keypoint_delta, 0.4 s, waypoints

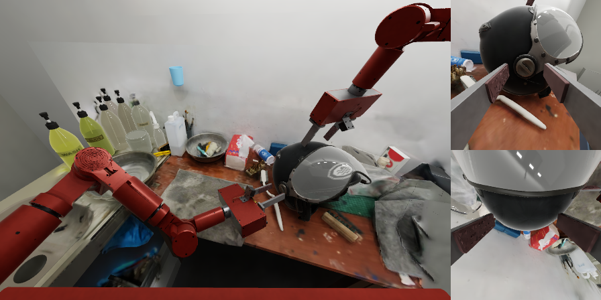R 306 279 427, -10 97 22, -93 -1 -37, 94. L 164 417 318, 91 1 41, 40 -26 -88, 52. Base. Head 0 38. Camera 541, 0 61 79, 100 0 0

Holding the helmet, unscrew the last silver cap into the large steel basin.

R500501500504499502495499498 L506501501502499494499502503 B500500500 E500500
